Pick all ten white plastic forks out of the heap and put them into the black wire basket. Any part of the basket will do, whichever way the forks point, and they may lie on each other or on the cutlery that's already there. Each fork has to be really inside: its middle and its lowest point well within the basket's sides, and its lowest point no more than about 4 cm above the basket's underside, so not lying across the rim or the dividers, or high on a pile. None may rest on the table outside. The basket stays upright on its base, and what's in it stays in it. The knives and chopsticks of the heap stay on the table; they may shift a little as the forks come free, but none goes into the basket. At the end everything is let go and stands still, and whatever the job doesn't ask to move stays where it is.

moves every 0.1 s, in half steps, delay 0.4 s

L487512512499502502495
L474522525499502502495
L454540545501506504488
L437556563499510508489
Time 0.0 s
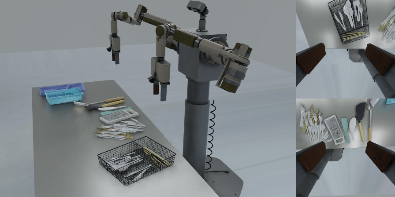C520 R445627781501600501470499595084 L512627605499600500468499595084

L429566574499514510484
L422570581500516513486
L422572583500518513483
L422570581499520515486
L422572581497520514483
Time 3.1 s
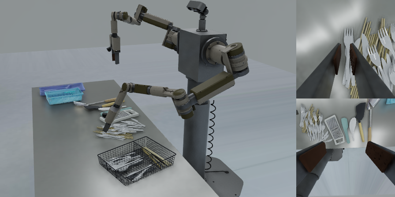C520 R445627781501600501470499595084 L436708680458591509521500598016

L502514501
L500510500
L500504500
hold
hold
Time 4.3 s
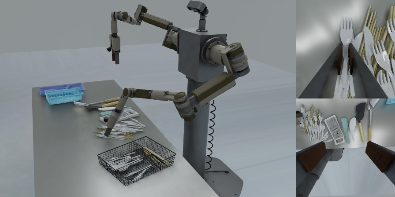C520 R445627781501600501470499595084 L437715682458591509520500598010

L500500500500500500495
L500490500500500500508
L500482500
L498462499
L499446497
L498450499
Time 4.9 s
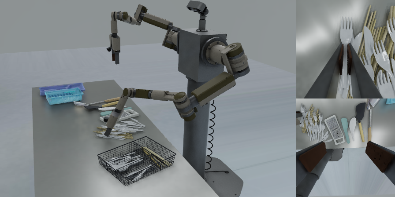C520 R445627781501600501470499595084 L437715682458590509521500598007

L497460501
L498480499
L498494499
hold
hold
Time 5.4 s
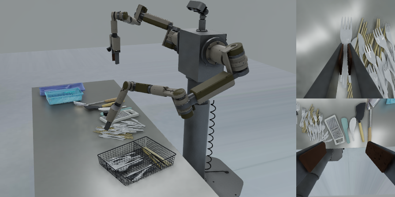C520 R445627781501600501470499595084 L437705682458590509521500598007

hold
L508490484500496500500
L516480467500492500500
L525466441500486500500
L534456423500480500500
L537468407500474500500
L539482401500470500500
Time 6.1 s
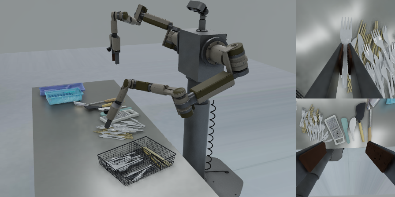C520 R445627781501600501470499595084 L438702680458591508519500598007

L541492398500468500500
L544498401500468500500
L544500399500466500500
L544500399500464500500
L544502399500464500500
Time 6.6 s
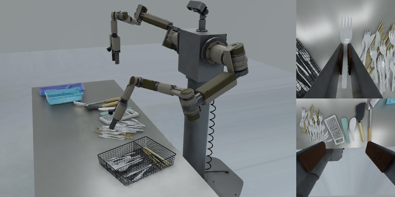C520 R445627781501600501470499595084 L448694658458591499496499600007

L546502400500464500500
L546500402498466499500
L544500401498470499500
L544500401500472500500
L546500402500474500500
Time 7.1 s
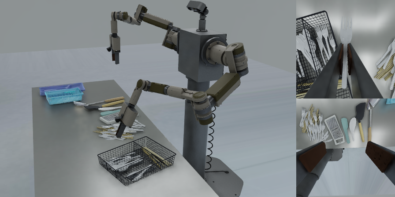C520 R445627781501600501470499595084 L460694631461591485463499593007

L540526412500482500500
L534550423500488500500
L522556455500492500500
L509554486
L503542497
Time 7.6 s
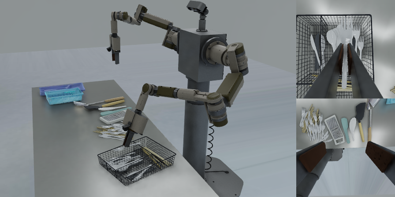C520 R445627781501600501470499595084 L472695606466591475440500580007

L502528501
L500514500500500500514
L500504500500500500514
hold
hold
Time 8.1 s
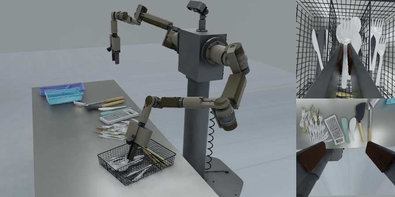C520 R445627781501600501470499595084 L476707597467591473436500577007

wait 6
L500482500500502500500
L499466502
L495440513500508500500
L495418526500512500500
L485440571499516502500
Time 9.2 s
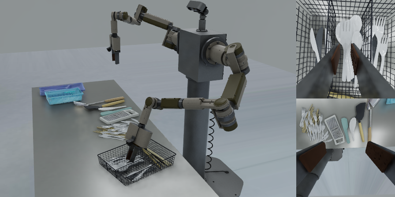C520 R445627781501600501470499595084 L476708598467591473436499577021

L475472612499520502500
L476492634500522500500
L476502634500524500500
L476506634500526500500
L478504634500526500500
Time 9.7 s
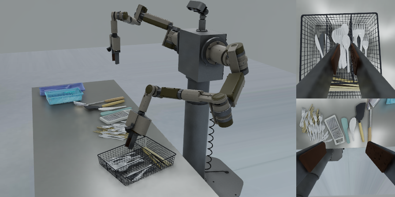C520 R445627781501600501470499595084 L474694608465590476444500583021

L478504634502526501500
L476506638502526501500
L478506634500522500500
L480504635500522500500
L479506637500520500500
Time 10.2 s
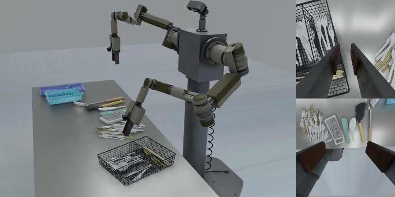C520 R445627781501600501470499595084 L467694644460590485464500593021

L477508636501518498500
L483534607501512498500
L490558577
L499556540
L502540513
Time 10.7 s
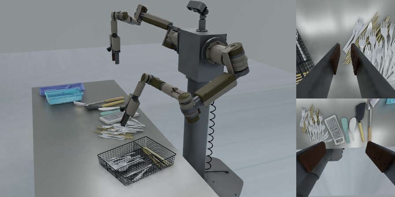C520 R445627781501600501470499595084 L461696679458590493483500599021

L502526501
L503514499
L500506500
hold
hold
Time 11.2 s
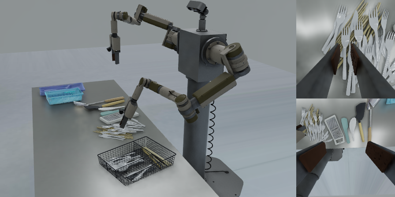C520 R445627781501600501470499595084 L459707692458591495487500599021

hold
L498512499500502500493
L497526497500502500493
L499528497
L500524500
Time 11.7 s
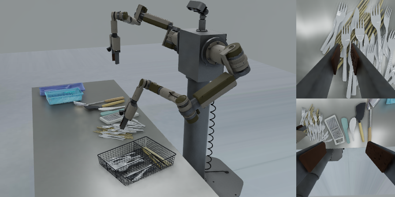C520 R445627781501600501470499595084 L459708692458591494487500599021

L500516500
L501512498
L500506500
hold
hold
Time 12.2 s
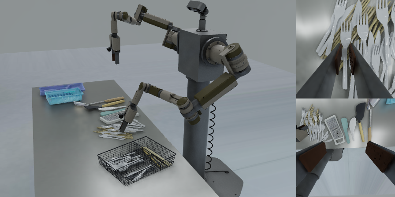C520 R445627781501600501470499595084 L458714692458591495488500599015

hold
hold
L500500500500500500495
L502500501500500500495
L502502501500500500495
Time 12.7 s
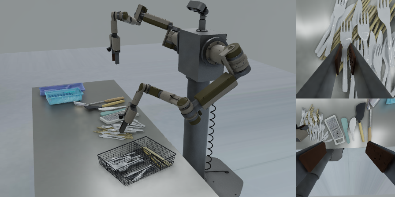C520 R445627781501600501470499595084 L458714691458590495488500599014

L500500500500500500495
L501500498500500500495
L500500500500500500495
L500500500500500500495
L500490500500500500508
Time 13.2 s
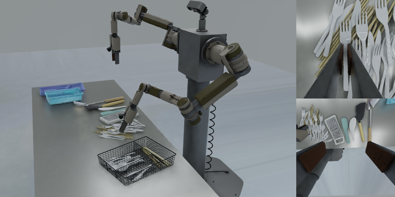C520 R445627781501600501470499595084 L458714692457590495488500599007

L500480500
L500462500
L498448499
L496450499
L496458499
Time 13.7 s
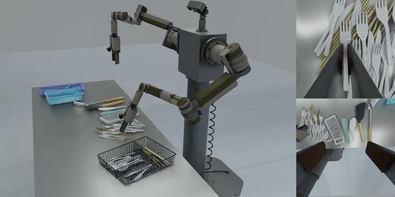C520 R445627781501600501470499595084 L459714692458591495488500599007

L498478499
L498494499
hold
hold
L502490484500498500500
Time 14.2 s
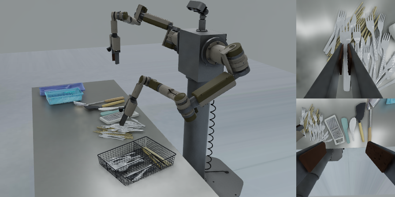C520 R445627781501600501470499595084 L458703692458591495488500599007

L506478466500496500500
L511464434500490500500
L513454409499488502500
L516466385499484502500
L518482371500478500500
L520492365500476500500
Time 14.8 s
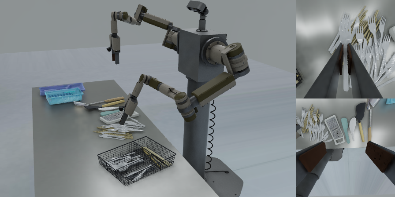C520 R445627781501600501470499595084 L460699687458591494485500599007

L521498363500476500500
L522500366500476500500
L521500363498474499500
L521500363498476499500
L522500366500476500500
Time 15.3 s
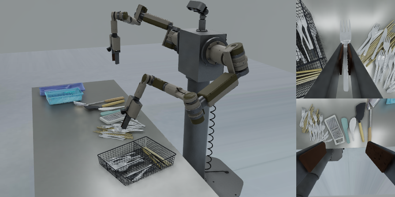C520 R445627781501600501470499595084 L465693655460591487468499595007

L524500366500478500500
L522500366500482500500
L521524382498486499500
L518550400498490499500
L511556446
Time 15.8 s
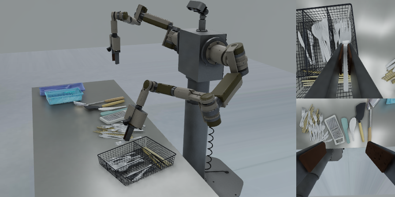C520 R445627781501600501470499595084 L471693620464591478448500585007

L506554483
L501540498
L500528500
L502514501500500500514
L502504501500500500514
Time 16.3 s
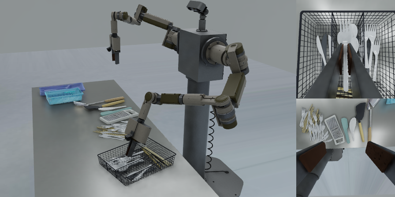C520 R445627781501600501470499595084 L475702596466591474440500580007

hold
hold
hold
hold
hold
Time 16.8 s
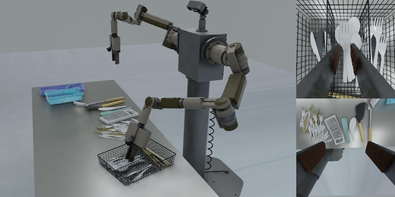C520 R445627781501600501470499595084 L475707597466591475440500580021

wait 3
L500484500500502500500
L500468500500504500500
L493442513499510502500
L489422526499514502500
L472446566500520500500
L456476605500526500500
L452492623500530500500
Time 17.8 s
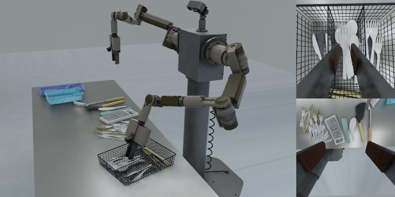C520 R445627781501600501470499595084 L474703598465591476442500582021

L453502626500532500500
L452504627502534501500
L453504626502534501500
L454506624500534500500
L455506626500534500500
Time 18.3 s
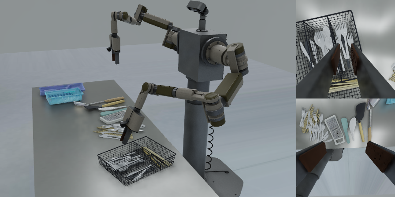C520 R445627781501600501470499595084 L466693620461590484462500592021

L454504628500532500500
L455504626500530500500
L455508626500526500500
L456512624500522500500
L467540592500512500500
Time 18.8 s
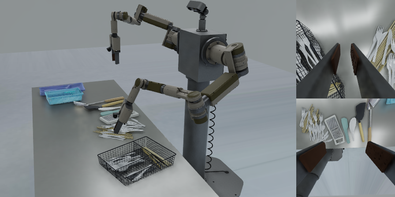C520 R445627781501600501470499595084 L453695653457590497493500600021

L482566564
L494558530
L501540509
L502524501
L503514499
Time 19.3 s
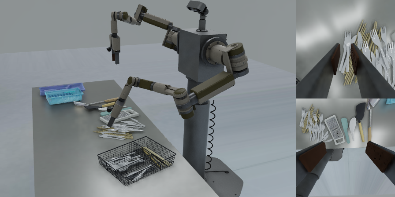C520 R445627781501600501470499595084 L442701682457590505511500599021

L500506500
hold
hold
hold
L500514500500502500493
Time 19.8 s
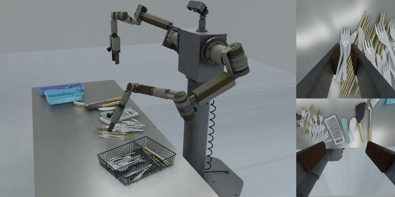C520 R445627781501600501470499595084 L442709684458591505511500599021

L500526500500502500493
L503528499
L503524499
L502518501
L501512503
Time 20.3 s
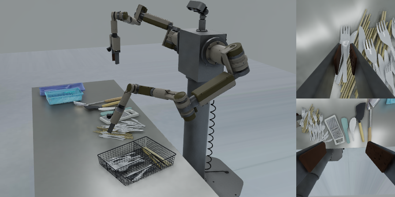C520 R445627781501600501470499595084 L442711684458590505512500599015

L500506500
hold
hold
hold
L499500502500500500495
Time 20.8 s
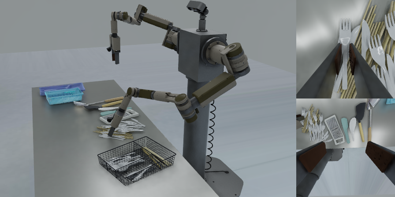C520 R445627781501600501470499595084 L442716684458591505512500599014

L500500500500500500495
L500500500500500500495
L500500500500500500495
L500500500500500500495
L500500500500500500495
L500500500500500500495
L500490500500500500508
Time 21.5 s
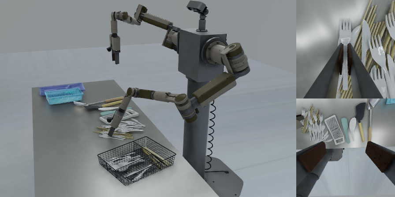C520 R445627781501600501470499595084 L442716683458591505512500599007

L500480500
L500462500
L500448500
L496452499
L498460499
L498478499
L498494499
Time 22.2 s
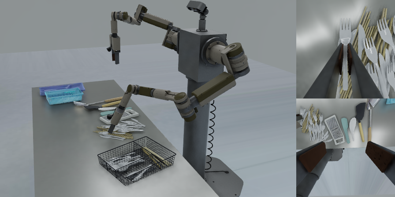C520 R445627781501600501470499595084 L442710684458591505512500599007

hold
hold
L506490483500496500500
L511478468500494500500
L523460440500488500500
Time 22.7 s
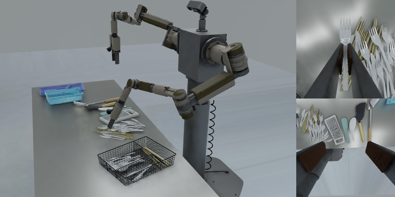C520 R445627781501600501470499595084 L442704684457590505513500599007

L533450414500480500500
L535464396500474500500
L541478385500470500500
L543490379500468500500
L546498378499466502500
L545502380500464500500
